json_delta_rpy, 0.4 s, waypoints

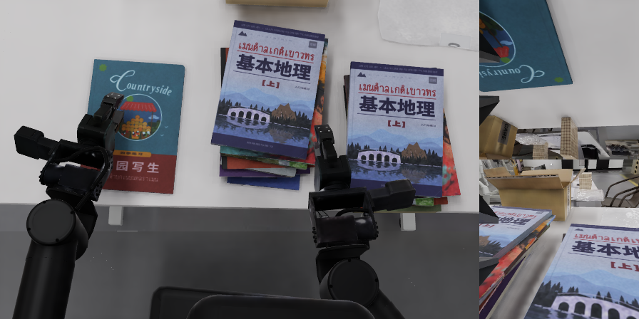R 423 -96 112, 85 16 -50, -49 -9 -87, 36. L 464 303 67, 82 -13 -55, 54 -9 83, 36. Camera 138 31 1152, 22 2 -98, 9 -100 0

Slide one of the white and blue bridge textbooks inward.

{"right": {"position": {"x": -1.1, "y": -0.1, "z": -0.6}, "rotation": {"roll": 0.0, "pitch": 0.1, "yaw": 0.0}}, "left": {"position": {"x": -16.8, "y": -132.2, "z": 32.6}, "rotation": {"roll": -0.5, "pitch": -2.5, "yaw": -7.6}}}
